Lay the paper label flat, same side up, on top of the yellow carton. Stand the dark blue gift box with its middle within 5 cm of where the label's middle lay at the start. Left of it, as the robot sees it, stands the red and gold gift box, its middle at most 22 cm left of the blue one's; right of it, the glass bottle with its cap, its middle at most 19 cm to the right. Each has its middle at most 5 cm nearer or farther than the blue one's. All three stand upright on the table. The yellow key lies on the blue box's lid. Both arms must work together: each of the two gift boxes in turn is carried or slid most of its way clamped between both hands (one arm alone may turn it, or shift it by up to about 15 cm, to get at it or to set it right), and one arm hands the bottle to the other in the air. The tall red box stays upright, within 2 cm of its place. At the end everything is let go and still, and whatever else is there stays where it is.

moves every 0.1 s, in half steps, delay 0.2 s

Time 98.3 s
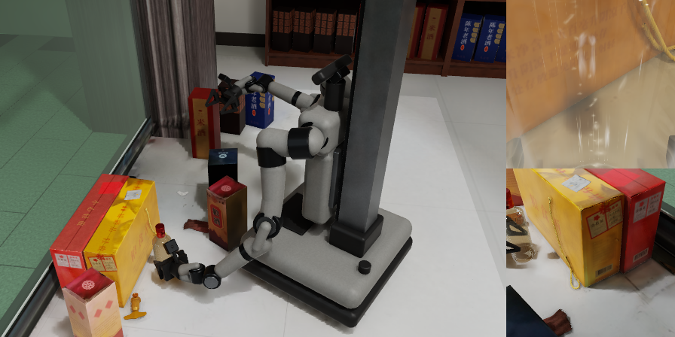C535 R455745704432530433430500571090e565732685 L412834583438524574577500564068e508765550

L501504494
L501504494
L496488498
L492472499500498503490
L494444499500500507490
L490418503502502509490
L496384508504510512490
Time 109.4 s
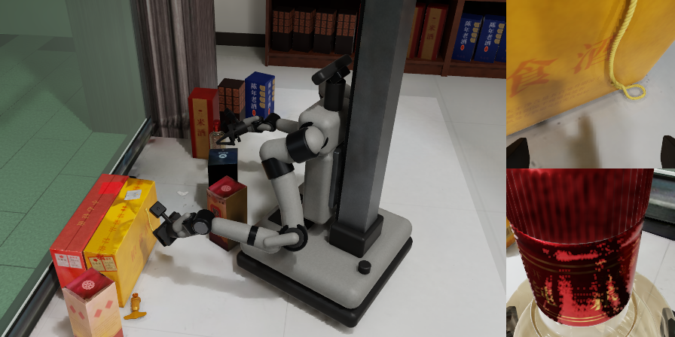C535 R456787710407531478477499597068e573754669 L413802577440556557555477580060e526767537

R499544516502516509490 L502598362473458475493
R495542516502514509490 L501590370473460475495
R490532513503510510490 L505582385475464477494
R484522515504506512490 L510576394479466479500
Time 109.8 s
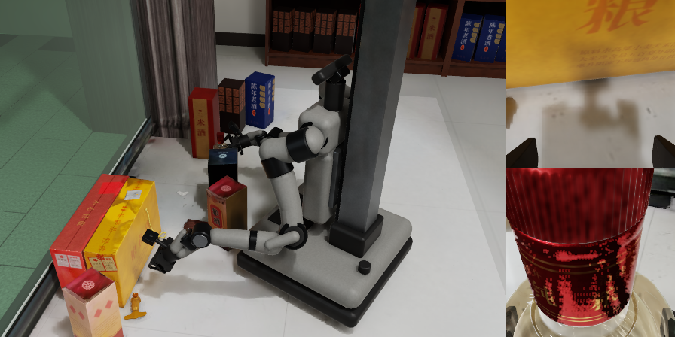C535 R459801710406531487486501599068e573757664 L409814554433567532530485594053e525767540

R479508516506504511490 L513568412483474481500
R476492518506502511490 L516562425485478481500
R473476518505502514490 L519550443488484484500
R477474515506500511490 L519540453489488486500
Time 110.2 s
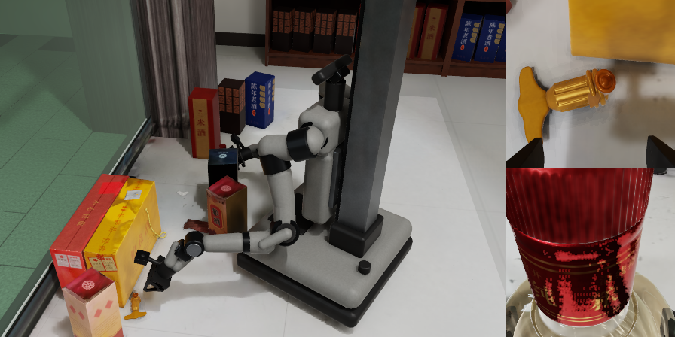C535 R461814711406532491491502600068e567758662 L406823537434575510508494599048e519767544

R485484507503500508490 L524538466492494486500
R491492505 L528536474493498488500
R497502502502500503490 L529532478494500489500
R500508500500498500490 L529534478494500489500
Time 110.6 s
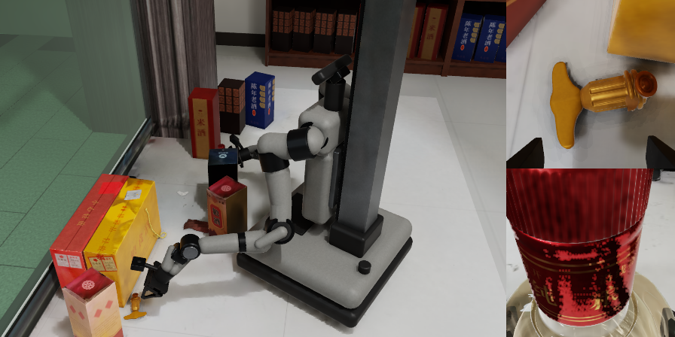C535 R459815712405529492492500600068e562756663 L404824533435576503502497600048e516767545

R506516498499500498490 L531534478495500486500
R512526496498500497490 L531534478495500486500
R509520498 L531534478495500486500
R508516497 L531534478496500488500
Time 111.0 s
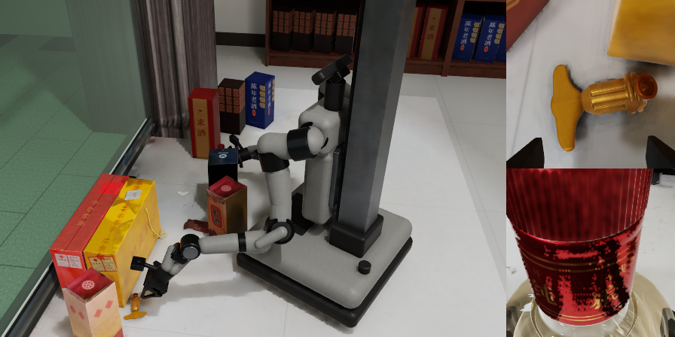C535 R458815712404528492491500600068e560755663 L404824533435576503502497600048e516767545

R508516497 L531534478496500488500
R509516498 L531534478495500486500
R510516497 L530534480495500486500
R509516495 L530534480496500488500
R509516495 L530536480496500488500
R508514497 L531536478495500486500
R509514498 L530534480495500486500
R509516498 L531532481496500488500
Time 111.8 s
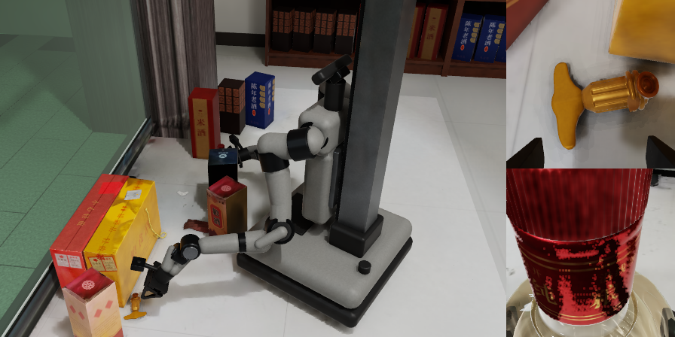C535 R458815712404528492491500600068e559754663 L404824533435576503501497600048e516767545

R508514497 L530532480496500488500
R509516495 L530534480496500488500
R509514498 L530534480496500488500
R508514497 L530532480496500488500
R508514497 L530532480493500488500
R509514498 L530534480493500488500
R509514498 L530534480496500488500
R508514497 L531532478496500488500
R508516497 L531532481496500488500
R508514497 L530534480495500486500
R509516495 L530534480495500486500
R510516497 L530534480496500488500
R509514498 L528532481496500488500
R508514497 L530532480494500489500
R508514497 L530532480494500489500
R508514497499500498524 L530534480496500488500
R506514498499500498524 L528534481495500486500
R504512499499500498519 L529532482496500488500
R496498501 L531532481496500488500
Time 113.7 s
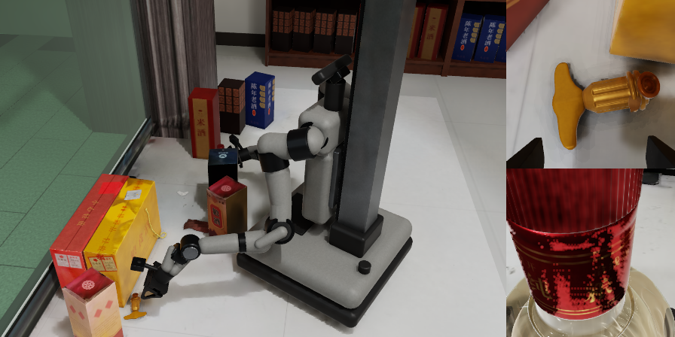C535 R459816712405529492492500600080e559754663 L404824532435576503501497600048e516767545

R501492502 L530534480496500488500
R512494503502498503500 L530534480495500486500
R536490508 L530534480495500486500
R560498506 L530532480496500488500
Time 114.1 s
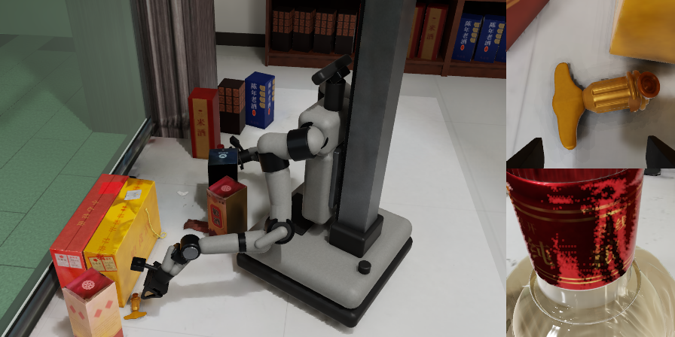C535 R459816713405529492491500600090e562756663 L404824532435576503501497600048e516767545

R578502506 L529532482496500488500
R580498506 L530532480496500488500
R565492503 L530534480496500488500
R552490503 L530534480493500488500
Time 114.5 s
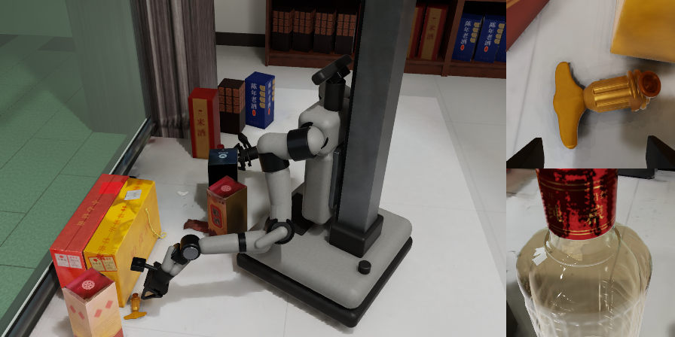C535 R471813714404528492491500600090e574759662 L404824532435576503501497600048e516767545

R535494503 L530532480493500488500
R525494506 L530532480496500488500
R512496503 L530534477496500488500
R506498501 L531534481495500486500
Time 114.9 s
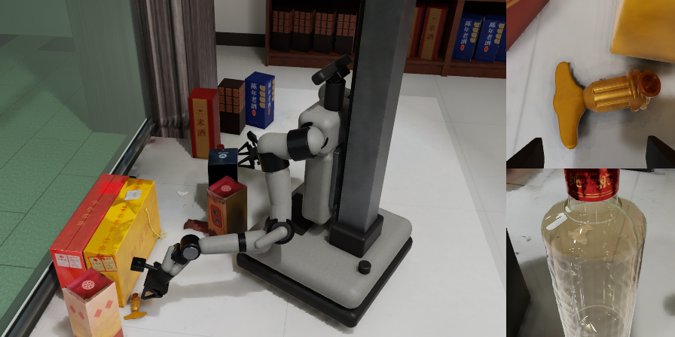C535 R479812714405529491491500600090e584760661 L404824532435576503501497600048e516767545

L530532480495500486500
L531534481496500488500
R502498503 L529532482496500488500
R502498503 L530534480496500488500
L530534480496500488500
L530532480494500489500
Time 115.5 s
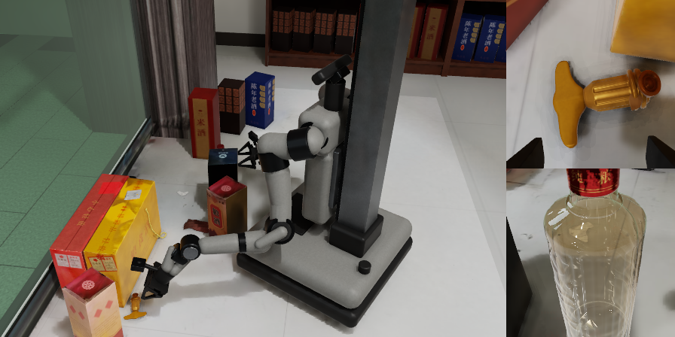C535 R479812714405529491491500600090e585760661 L405825532435576503501497600048e516767545

L530532480494500489500
L530534480495500486500
L530534480495500486500
L531534481496500488500
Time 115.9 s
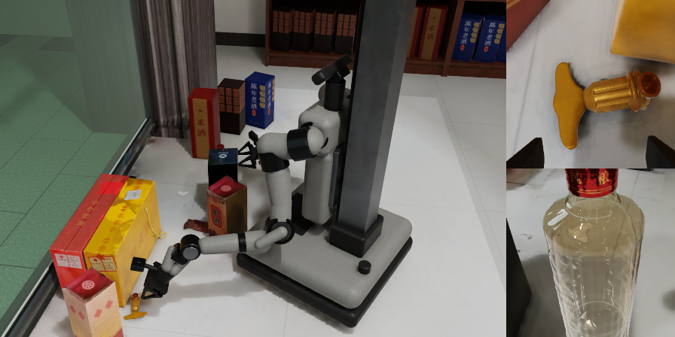C535 R479812714405529491491500600090e585760661 L404824532435576503501497600048e516766545

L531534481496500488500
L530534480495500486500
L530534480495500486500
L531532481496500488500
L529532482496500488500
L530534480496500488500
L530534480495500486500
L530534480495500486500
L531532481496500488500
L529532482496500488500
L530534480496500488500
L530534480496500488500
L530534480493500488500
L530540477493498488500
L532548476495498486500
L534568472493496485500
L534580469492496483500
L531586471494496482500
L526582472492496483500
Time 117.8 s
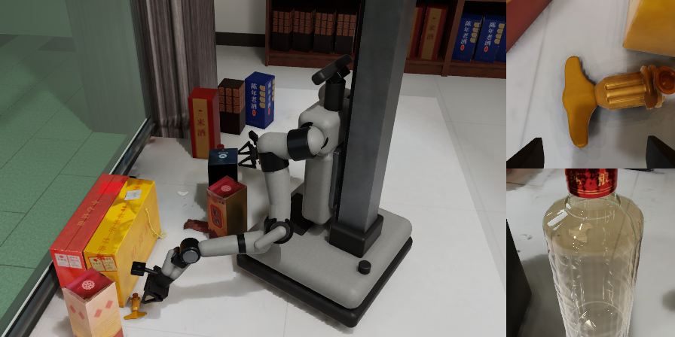C535 R479812714405529491491500600090e585760661 L405829530436577501499498600048e514766546

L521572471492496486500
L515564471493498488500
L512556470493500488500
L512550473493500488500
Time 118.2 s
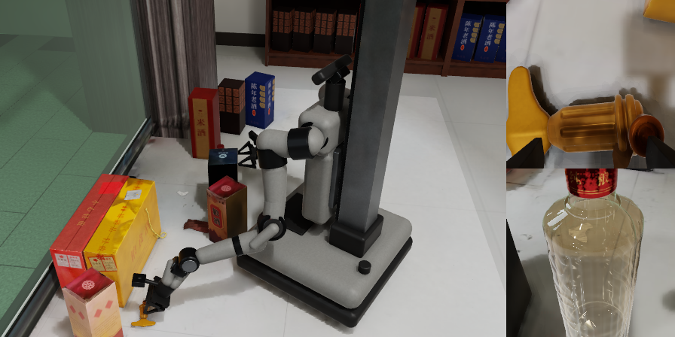C535 R479812714405529491491500600090e585760661 L404841529439579498495498600048e508764548

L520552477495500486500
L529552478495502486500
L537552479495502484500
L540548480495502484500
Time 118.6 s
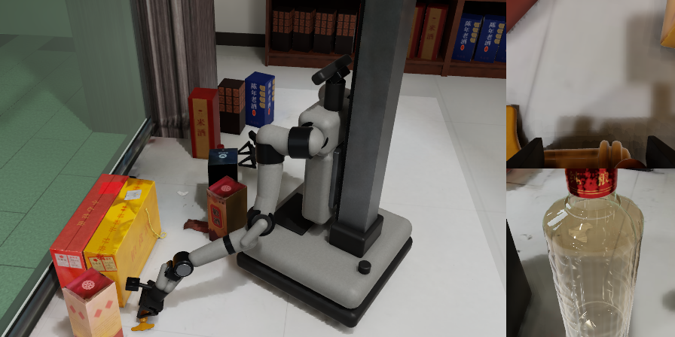C535 R479812714405529491491500600090e585760661 L399843528437577497494500600048e500761549

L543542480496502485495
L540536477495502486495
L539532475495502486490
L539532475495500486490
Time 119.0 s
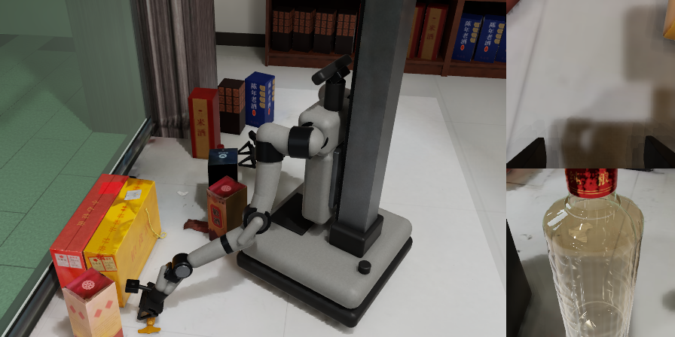C535 R479812714405529491491500600090e585760661 L399845528438578497494500600045e498760550

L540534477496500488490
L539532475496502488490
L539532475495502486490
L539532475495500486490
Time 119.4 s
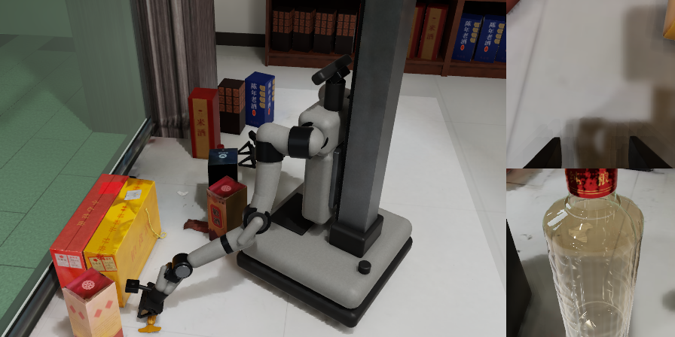C535 R479812714405529491491500600090e585760661 L399845528438578497495500600027e498760550

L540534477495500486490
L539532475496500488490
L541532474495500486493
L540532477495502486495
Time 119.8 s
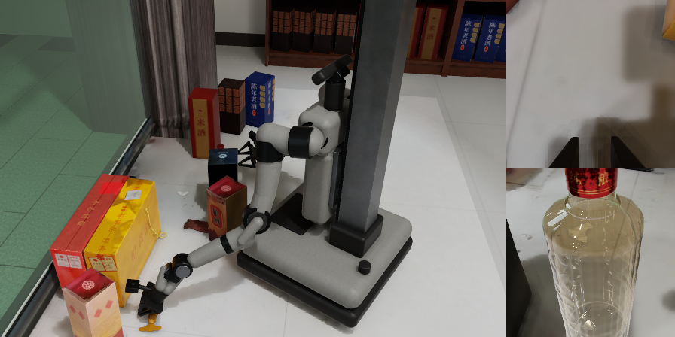C535 R479812714405529491491500600090e585760661 L399845528438578497495500600010e498760550

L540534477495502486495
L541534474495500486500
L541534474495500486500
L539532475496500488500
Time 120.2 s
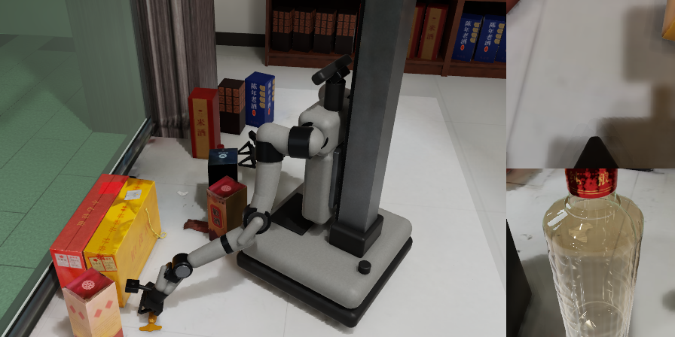C535 R479812714405529491491500600090e585760661 L399845528438578497495500600000e498760550

L539532475496500488500
L539532475495500486500
L540534477495502486500
L540532477496502488500
L539532475495500486500
L542536473496500485500
L539532475495500486500
L542528476495500486500
L541520474495500486500
L546506475496500488500
L554496471495500486500
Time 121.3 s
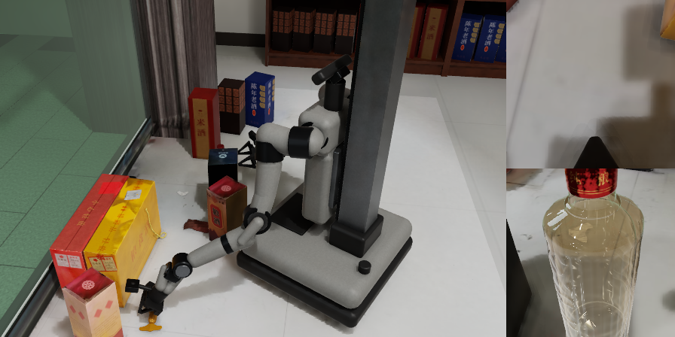C535 R479812714405529491491500600090e585760661 L399844529438579498496500600000e500761549

L564494468495500486500
L569496472496500485500
L565510473496498485500
L556520475496498485500
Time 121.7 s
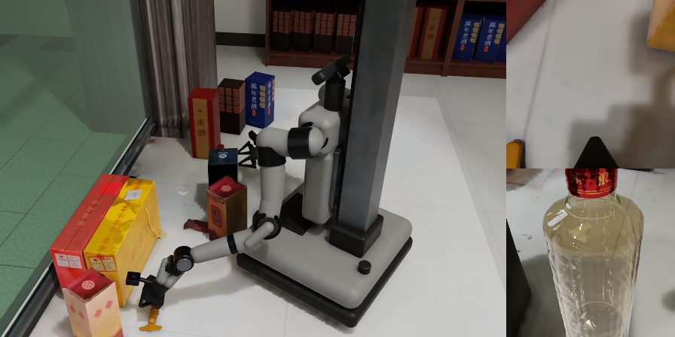C535 R479812714405529491491500600090e585760661 L401836528438578498496500600000e507764548

L546528477496500485500
L540532477495500486500
L536534478496500488500
L536532478496500488500
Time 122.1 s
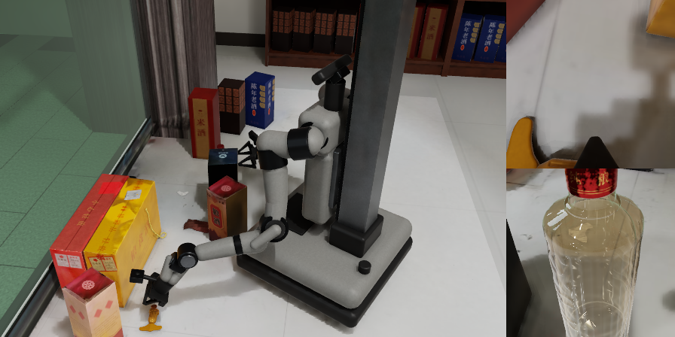C535 R479812714405529491491500600090e585760661 L405833528439579498496500600000e512765546

L537534479495500486500
L536534478495500486500
L534532479496500488500
L534532479496500488500
L534532479496500488500
L536532478495500486500
L536532478495500486500
L534532479496500488500
L534532479496500488500
L534532479496500488500
L536534478495500486500
L536534478495500486500
L528524484497500490500
L522520486497500492500
L521520484497500492500
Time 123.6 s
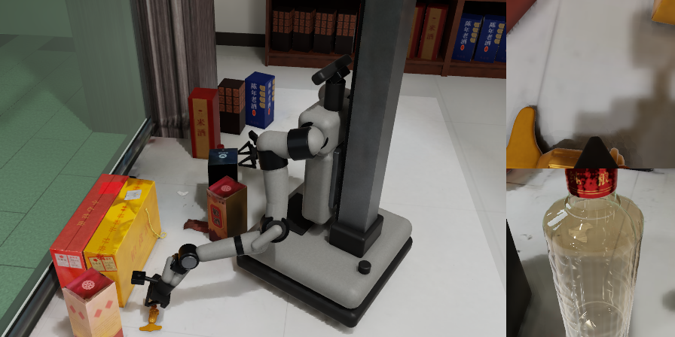C535 R479812714405529491491500600090e585760661 L406835527440580497496500600000e512765546

L522522486497500492500
L522520486497500492500
L522520486497500492500
L522522486497500492500
L522522486497500492500
L520520487497500492500
L522516486497500492509
L525514486495500491509
L529506488495500491526
L530498490497500492519
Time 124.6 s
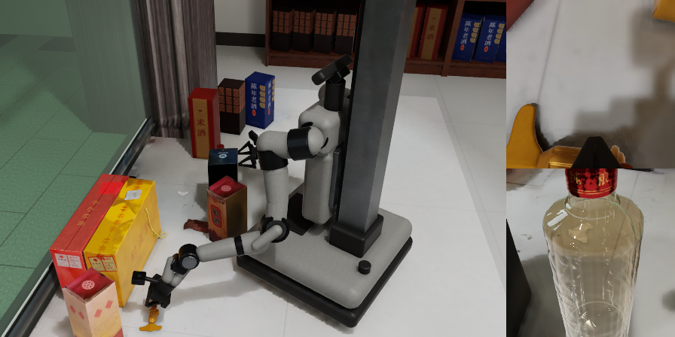C535 R479812714405529491491500600090e585760661 L407835527440580497496500600006e513766546

L530500490497498492525
L533506490497498492516
L531512491498500491514
L530516487498500491507
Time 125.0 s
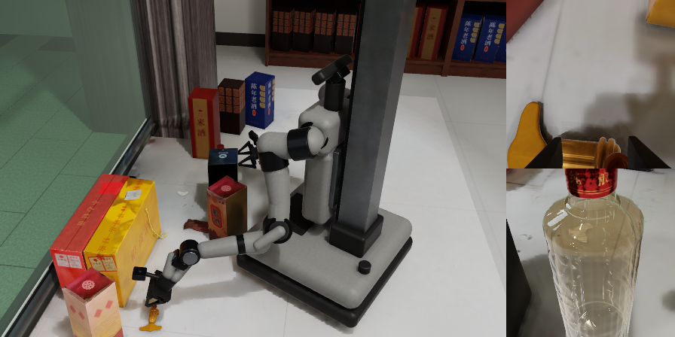C535 R479812714405529491491500600090e585760661 L408830528440580497496501600034e515766546

L526520485498498491500
L523522487497498492500
L523522490498500491500
L521522489497500492500
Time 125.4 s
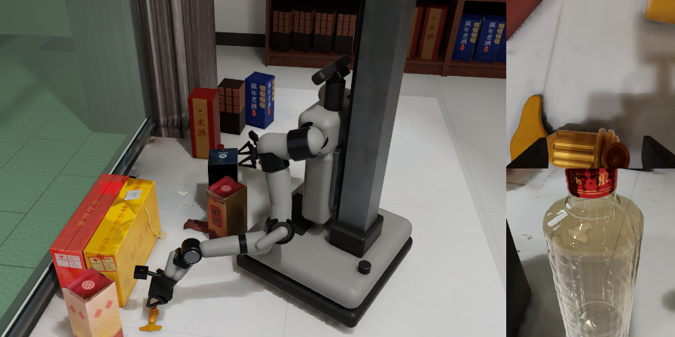C535 R479812714405529491491500600090e585760661 L409829527440580497496501600044e516767545

L520520490497500492500
L520520490497500492500
L520520487497500492500
L520520487497500492500
L521520489497500492500
L520520487497500492500
L520522487497500492500
L521522489497500492500
L520520490497500492500
L520522487498500491500
L520522487497500492500
L519520488497500492500
L519520488497500492500
L519520488497500492500
L519518488497500492500
L519518488497500492500
L519520488497500492500
L519520488497500492500
L519520488497500492500
L520520487497500492500
L520520487497500492500
L529516478497504492500
L537514469497510492500
L557516446497520492500
L571516425497526492500
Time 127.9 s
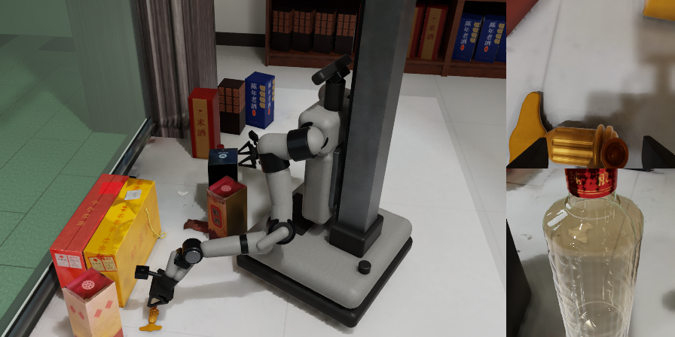C535 R479812714405529491491500600090e585760661 L411829527440580499499500600044e519766542

L576520419494524492500
L572524429494522492500
L553522454497516492500
L542520465497510492500
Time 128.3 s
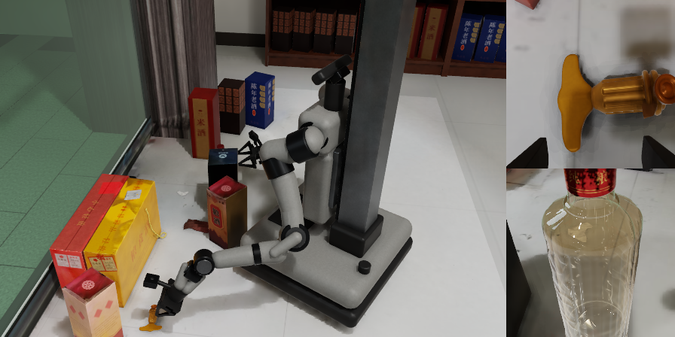C535 R480812714405529491491500600090e585760661 L421829516440580509516501599044e528764533

L527516479498504494500
L518514484498502494500
L517514487497502492500
L517514487497500492500
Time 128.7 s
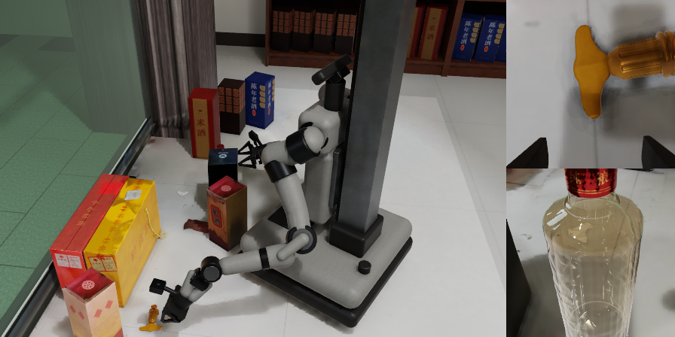C535 R479812714405529491491500600090e585760661 L424830513441580511519501598044e531763529

L519516488497500492500
L519518488497500492500
L519518488497500492500
L519518485497500492500
L519518485497500492500
L520518487498500491500
L520518487498500491500
L519518488497500492500
L517518487497500492500
L519518485497500492500
L517516487497500492500
L519516488497500492500
L519518485497500492500
L519518485497500492500
L520518487497500492500
L520518487497500492500
L520518487497498492500
L519518485497498492500
L517518487497500492500
L517516487497500492500
L519516488498500494500
L517524487498498494500
L517532487498496491500
L513548487498494491500
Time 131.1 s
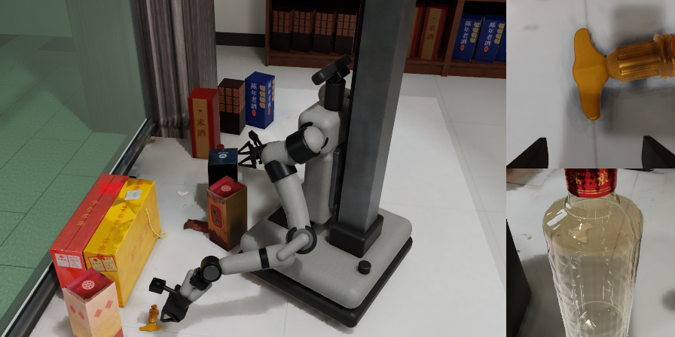C535 R479812714405529491491500600090e585760661 L423829513440579511521502598044e531763529

L507558490498492494500
L502560496498494494500
L501558492498494494500
L497550490498496494500
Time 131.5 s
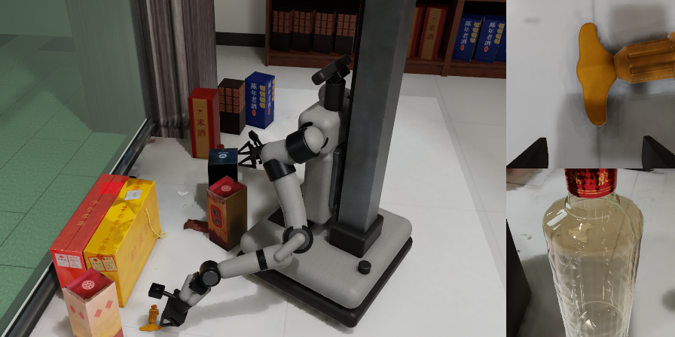C535 R479812714405529491491500600090e585760661 L422835512440580510517500599044e528764531

L500548490497498492500
L501542489495498494500
L501536489495498494500
L502528486495500494500
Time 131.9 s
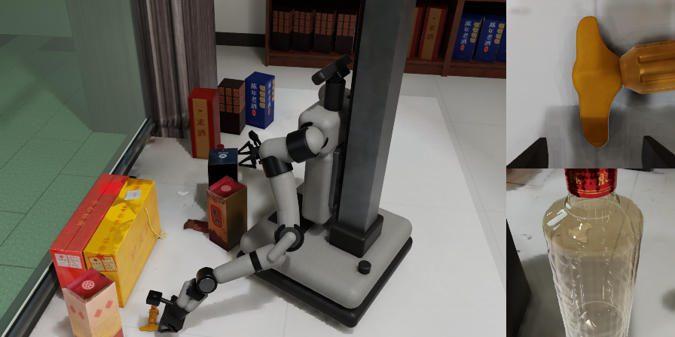C535 R479812714405529491491500600090e585760661 L419844513440580509514499599044e521764534

L503526488495500494500
L508522484495500494500
L511520484495500494500
L513516485495500494495
